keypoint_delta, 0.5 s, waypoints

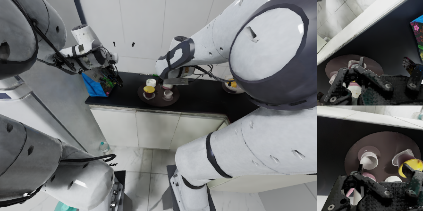R 98 457 638, -4 96 26, -99 -2 -10, 88. L -243 440 620, 19 95 24, -79 0 61, 88. Camera 611, 5 71 71, 100 -7 0

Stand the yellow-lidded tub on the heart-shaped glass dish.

R555488477493492529495494515
